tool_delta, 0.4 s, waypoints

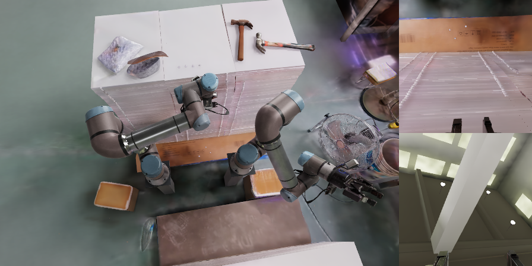R 682 892 92, 59 -47 -66, 81 38 45, 62. L 21 1090 653, -7 95 29, -99 -4 -11, 24. Camera 2097, 0 92 38, 100 0 0

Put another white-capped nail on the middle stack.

R501500501500500500499 L573497649500502502508
